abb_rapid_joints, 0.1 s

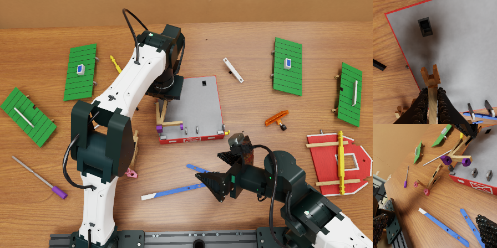R joints 36 46 17 1 -26 26, 185 -30 169, 39 82 -42, 58 -58 -57, 98. L joints -21 132 115 -74 1 -10, 412 89 93, -2 -1 -100, -19 -98 1, 9. Camera 67 33 789, 35 0 -94, -2 -100 0
T_ROB_R: MoveAbsJ [36.0,45.5,17.0,1.3,-26.2,26.3], vmax, fine, tool0;
T_ROB_R: g_MoveTo 98.2;
T_ROB_L: MoveAbsJ [-21.2,132.0,114.9,-74.3,0.7,-10.2], vmax, fine, tool0;
T_ROB_L: g_MoveTo 9.4;

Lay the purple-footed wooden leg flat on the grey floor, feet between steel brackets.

T_ROB_L: MoveAbsJ [-21.5,131.4,113.8,-72.9,0.2,-10.5], vmax, fine, tool0;
T_ROB_L: g_MoveTo 0.0;
